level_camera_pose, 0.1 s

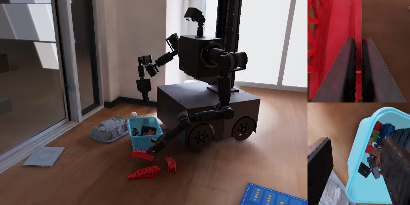R -59 690 1946, 15 96 -23, 46 -28 -84, 35. L -26 853 1465, -69 69 22, 30 0 95, 3. Camera 950, 0 34 94, 100 0 0
R485673736515596477546472416035 L493713616431569522530500595003

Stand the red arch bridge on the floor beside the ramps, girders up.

R485673737515596477546473415034 L494713616431569521530500595000
